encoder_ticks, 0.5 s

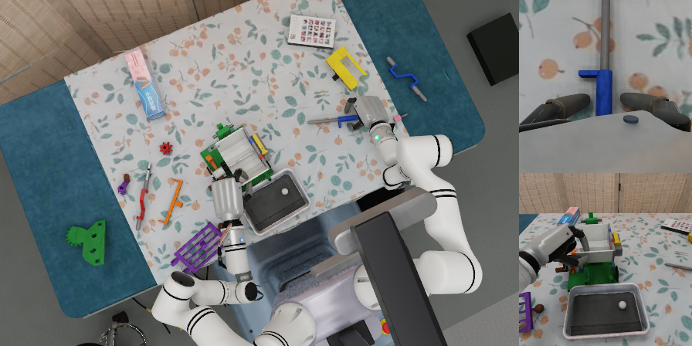R joints 64 -89 -29 -86 -9 66 17, 422 -313 10, 12 51 -85, 94 -34 -7, 31, tips -11 70 130, -10 125 137, -17 87 82, -34 86 77, -53 91 74. L joints -53 -108 7 -95 50 99 17, 374 50 123, 24 -69 -68, 94 -2 34, 3, tips -5 80 130, -3 110 136, 7 85 85, 25 87 81, 44 93 78. Camera 255 77 1385, 10 -5 -99, -44 -90 0
2779,1030,1718,1069,1941,2801,2238,31,-11,70,130,-10,125,137,-17,87,82,-34,86,77,-53,91,74,1444,825,2126,965,2618,3172,2246,3,-5,80,130,-3,110,136,7,85,85,25,87,81,44,93,78

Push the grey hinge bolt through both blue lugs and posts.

2779,1025,1720,1070,1950,2804,2234,0,-11,77,128,-9,117,134,-17,87,82,-34,86,77,-53,91,74,1444,825,2126,965,2618,3172,2245,0,-5,80,131,-3,110,136,7,85,85,25,87,81,44,93,78
